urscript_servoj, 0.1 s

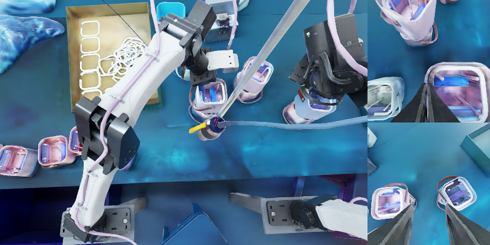R joints 17 87 80 -58 32 47, 358 -292 242, 49 -40 -77, -60 -80 3, 44. L joints -34 139 135 -68 26 51, 403 -53 147, -2 -52 -85, -100 -1 3, 2. Camera 105 60 691, 29 -3 -96, -4 -100 2
servoj([0.3010, 1.5184, 1.3981, -1.0197, 0.5553, 0.8118]) # right
rq_move(128) # right
servoj([-0.5978, 2.4239, 2.3572, -1.1876, 0.4573, 0.8827]) # left
rq_move(248) # left

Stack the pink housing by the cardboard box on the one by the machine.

servoj([-0.5981, 2.4002, 2.2717, -1.1299, 0.4607, 0.8954]) # left
rq_move(255) # left
